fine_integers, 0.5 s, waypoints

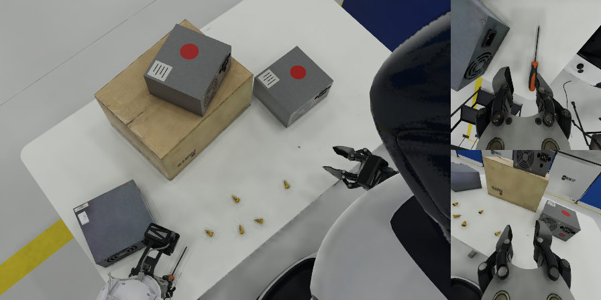R 242 -189 125, 94 32 -7, 33 -91 25, 41. L 310 283 74, 19 -24 -95, -89 -45 -7, 43. Camera 145 224 1082, 27 -23 -93, -66 -76 0
24244,-18915,12534,-21638,-6498,-21073,4107,30958,28254,7426,25533,-15861,4501,4267

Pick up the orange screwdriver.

22949,-18498,11996,-21574,-6739,-21055,4027,29223,27616,5836,25083,-16722,2689,4209
